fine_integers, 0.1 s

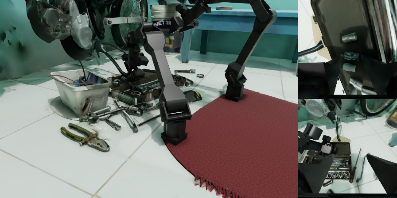R 354 -217 289, 75 3 -66, 3 -100 -1, 86. L 505 -32 53, 36 -19 -91, -87 28 -40, 47. Camera -348 712 409, 64 -66 -40, -72 -70 0
35397,-21693,28870,-28361,-358,-12882,8600,50526,-3220,5253,-16881,23551,-5492,4724

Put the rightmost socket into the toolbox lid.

35396,-21686,28884,-28344,-371,-12893,8600,50526,-3220,5254,-16889,23540,-5489,4774
